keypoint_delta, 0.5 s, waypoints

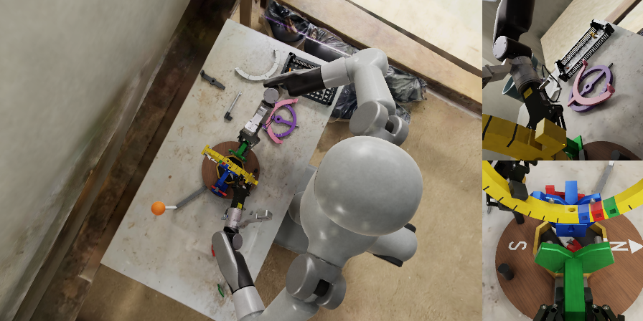R 9 1347 238, -44 56 -70, -84 0 54, 21. L 10 1302 105, 23 29 93, 58 72 -37, 20. Camera 1434, 0 99 13, 100 0 0

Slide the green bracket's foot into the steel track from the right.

R494500490482500512518500489 L500500500488485508512514493
